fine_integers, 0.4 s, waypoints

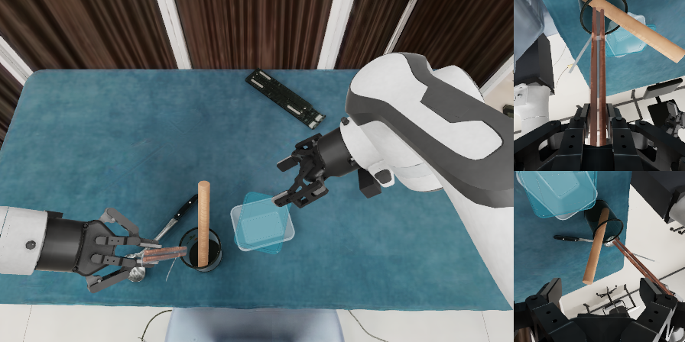R 449 -67 286, -14 74 -66, -91 16 38, 85. L 324 161 296, 1 -80 -60, 96 -16 23, 18. Camera 212 -21 868, 41 -1 -91, -2 -100 0
44938,-6744,28588,-14944,21073,10713,8468,32368,16078,29554,18432,13888,-6878,1767

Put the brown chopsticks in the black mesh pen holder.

44932,-6753,28590,-14943,21079,10713,8495,33932,15750,23718,18548,13883,-6946,42
